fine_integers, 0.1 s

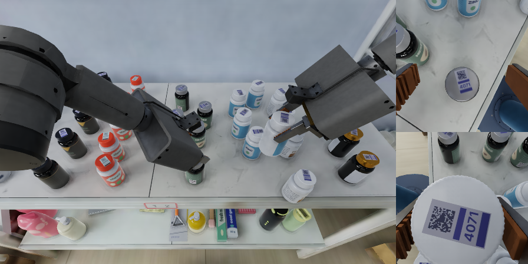R 441 -157 182, 4 57 -82, 100 -8 0, 50. L 428 9 133, 30 -50 -81, -86 -51 0, 68. Base. Head 0 49. Camera 185 1 453, 66 0 -75, 1 -100 0
44074,-15712,18166,-19566,-18075,-6119,4967,42751,919,13253,23742,-13571,7605,6800,0,0,0,1,8502

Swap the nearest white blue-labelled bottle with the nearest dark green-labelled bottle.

43913,-15537,18111,-19534,-18119,-6127,3708,42707,1004,12160,23742,-13571,7605,6800,-12,-9,-1,1,8503
